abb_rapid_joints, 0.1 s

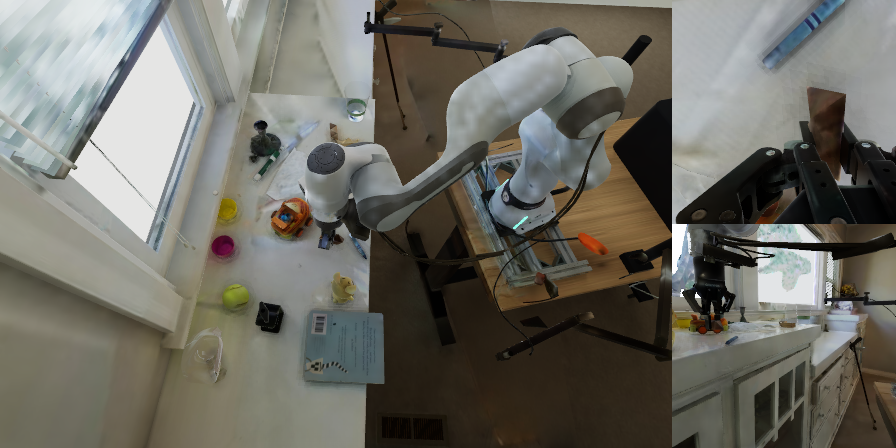R joints 17 18 -11 -103 4 121 29, 633 73 40, 0 0 -100, 41 91 0, 22. Camera 701 471 914, -9 -44 -89, -98 20 0
MoveAbsJ [16.8,17.7,-11.4,-102.9,4.2,120.6,29.0], vmax, fine, tool0;
g_MoveTo 21.6;

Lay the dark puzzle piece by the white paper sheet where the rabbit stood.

MoveAbsJ [16.9,17.8,-11.5,-102.4,3.9,120.4,29.2], vmax, fine, tool0;
g_MoveTo 0.3;
